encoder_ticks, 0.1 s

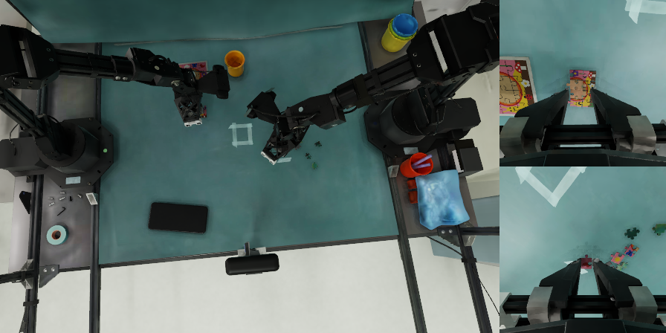R joints 6 11 29 1 47 54, -42 -117 36, -1 4 -100, 67 -75 -3, 14. L joints 16 12 30 0 42 13, 104 124 27, 2 -7 -100, -100 -7 -1, 30. Camera -271 -8 861, 21 -1 -98, -10 -100 -1
2120,2174,2382,2055,2588,2659,14,2234,2187,2394,2044,2529,2193,30

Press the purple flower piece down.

2091,2223,2306,2053,2618,2388,10,2273,2057,2566,2039,2401,2141,31
